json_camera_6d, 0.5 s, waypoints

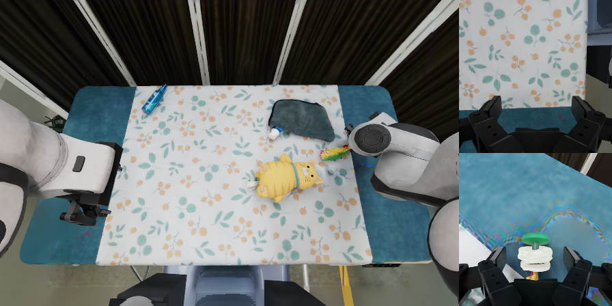R 487 -45 777, 47 -4 88, 60 75 -29, 70. L -250 77 443, 0 36 93, -7 93 -36, 85. Camera 740, 0 -36 -93
{"right": {"position": [0.487, -0.045, 0.777], "rotation": [0.648, -0.664, -0.373, 0.599, 0.747, -0.289], "gripper": 0.070}, "left": {"position": [-0.250, 0.077, 0.443], "rotation": [0.998, 0.063, -0.025, -0.068, 0.931, -0.360], "gripper": 0.085}}

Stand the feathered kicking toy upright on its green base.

{"right": {"position": [0.492, -0.046, 0.786], "rotation": [0.649, -0.663, -0.373, 0.600, 0.747, -0.286], "gripper": 0.030}, "left": {"position": [-0.250, 0.077, 0.443], "rotation": [0.998, 0.063, -0.025, -0.068, 0.931, -0.360], "gripper": 0.085}}
